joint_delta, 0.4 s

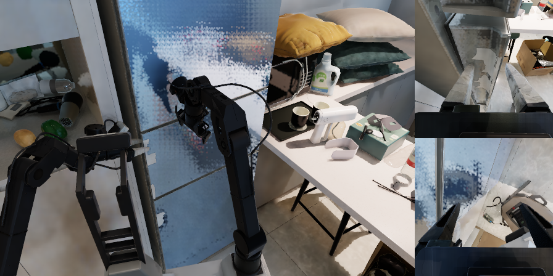R joints 20 110 -110 67 -10 71, 371 -233 66, 39 -2 -92, -75 -60 -30, 101. L joints -32 127 -71 -41 -31 11, 422 -50 -1, 40 -88 -27, -91 -41 0, 52. Camera -436 -106 709, 76 -17 -63, -22 -98 0

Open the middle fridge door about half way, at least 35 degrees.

L503495512493498501476
